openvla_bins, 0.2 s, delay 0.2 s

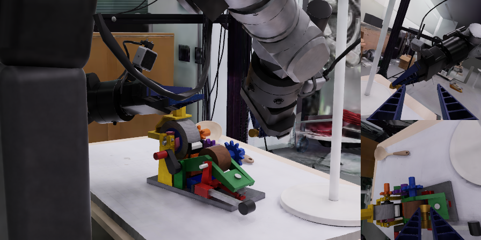R 150 20 988, 5 43 90, 46 79 -40, 15. L 25 -52 998, 87 -12 -48, -50 -20 -84, 47. Camera 385, 0 -98 -21

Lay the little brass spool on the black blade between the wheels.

123 123 127 131 127 136 0 128 128 128 128 128 128 119
